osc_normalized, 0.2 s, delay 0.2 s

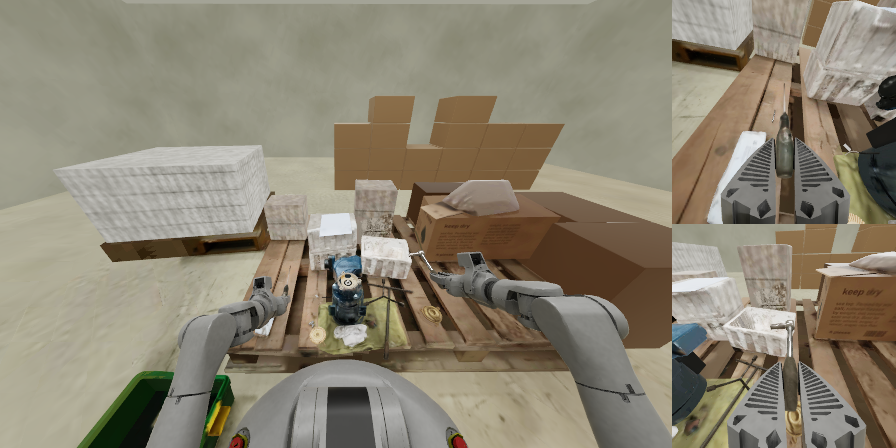R 548 -350 189, 80 7 -59, 10 -100 1, 26. L 536 236 71, 72 -5 -69, 11 -98 18, 33. Base. Camera 36 26 707, 87 0 -50, 0 -100 0

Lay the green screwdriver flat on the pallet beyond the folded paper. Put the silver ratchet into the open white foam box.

[0.106, 0.051, 0.056, -0.142, 0.035, 0.170, 0.75, 0.033, 0.142, 0.020, 0.000, 0.000, 0.000, 0.65, 0.000, 0.000, 0.000]
